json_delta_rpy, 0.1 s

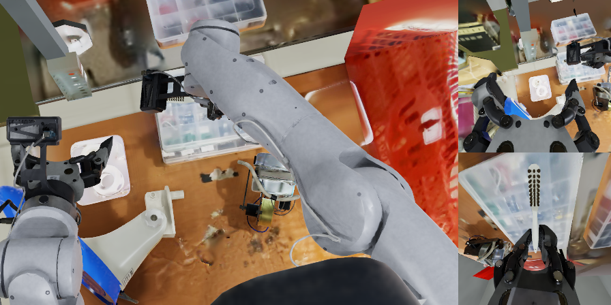R 508 -2 56, 0 0 -100, 97 -25 0, 13. L 449 238 226, 78 -13 -61, -17 -98 -2, 121. Camera 194 39 1294, 17 -3 -98, -20 -98 0

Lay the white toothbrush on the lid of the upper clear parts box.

{"right": {"position": {"x": -1.1, "y": 0.5, "z": -0.5}, "grip": 0.00}}
